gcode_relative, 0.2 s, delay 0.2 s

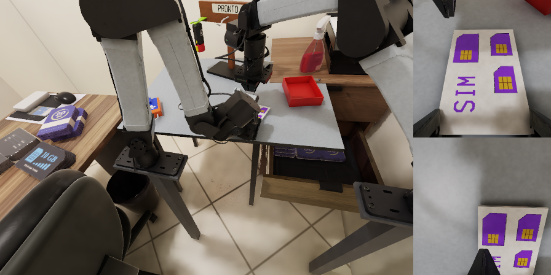R 303 58 49, 2 2 -100, -29 -96 -2, 0. L 216 57 5, 79 -26 -56, -31 -95 1, 67. Camera -241 4 438, 62 29 -73, 28 -95 -14

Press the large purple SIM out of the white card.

T1 G91 G1 X0.1 Y0.3 Z1.7
T2 G91 G1 X-0.6 Y-0.5 Z-0.4 A0.0 B0.0 C0.0 S25.5
